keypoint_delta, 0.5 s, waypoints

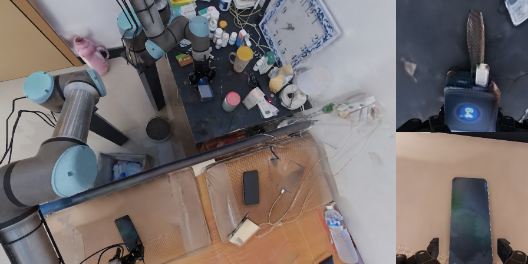R -243 930 -287, -18 86 48, 91 -4 42, 82. L 92 834 467, 15 93 -33, 95 -4 31, 62. Camera 1041, 8 96 25, 100 -8 0

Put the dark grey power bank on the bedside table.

R498527519496499497503499502 L500500500463502487538498512
